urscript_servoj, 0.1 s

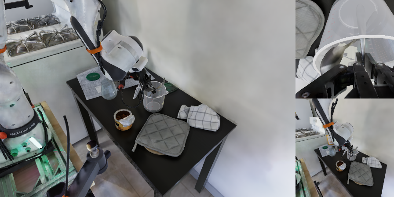R joints 11 20 -29 -131 -106 178 124, 555 -127 113, 45 -31 -84, 54 84 -2, 6. Camera 86 -670 691, 47 59 -66, 78 -63 -1
servoj([0.1921, 0.3517, -0.5014, -2.2798, -1.8521, 3.1041, 2.1667])
rq_move(237)

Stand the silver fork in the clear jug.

servoj([0.1678, 0.3917, -0.4860, -2.2473, -1.8367, 3.1459, 2.1681])
rq_move(255)
